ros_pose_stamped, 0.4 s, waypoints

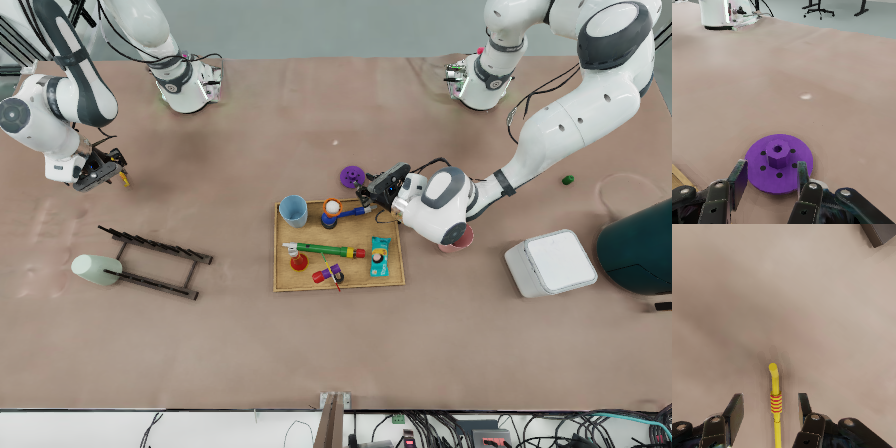R 351 -679 71, -14 -10 -98, 63 -78 -1, 46. L 370 95 57, -66 -55 -52, -64 77 -1, 42. Camera 829 28 933, -34 -2 -94, 0 100 -2
right_pose: {position: {x: 0.3514, y: -0.6790, z: 0.0705}, orientation: {x: 0.938, y: 0.334, z: -0.086, w: 0.024}}
right_gripper: {position: 0.0465}
left_pose: {position: {x: 0.3696, y: 0.0954, z: 0.0571}, orientation: {x: 0.294, y: -0.820, z: 0.170, w: 0.461}}
left_gripper: {position: 0.0423}

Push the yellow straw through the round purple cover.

right_pose: {position: {x: 0.3480, y: -0.6825, z: 0.0462}, orientation: {x: 0.938, y: 0.334, z: -0.085, w: 0.024}}
right_gripper: {position: 0.0458}
left_pose: {position: {x: 0.3561, y: 0.0807, z: 0.0485}, orientation: {x: 0.206, y: -0.849, z: 0.119, w: 0.472}}
left_gripper: {position: 0.0419}
